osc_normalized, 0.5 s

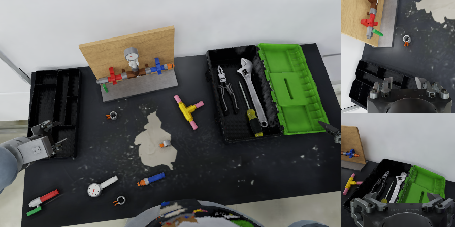R 298 -455 279, 76 31 -58, 37 -93 -1, 103. L 373 324 159, 50 -15 -85, -86 -21 -46, 51. Camera 111 15 940, 34 -4 -94, -12 -99 0

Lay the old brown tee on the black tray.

[0.000, 0.000, 0.000, 0.000, 0.000, 0.000, -1.00, 0.403, -0.252, -0.032, 0.693, -0.001, -0.769, 0.04]
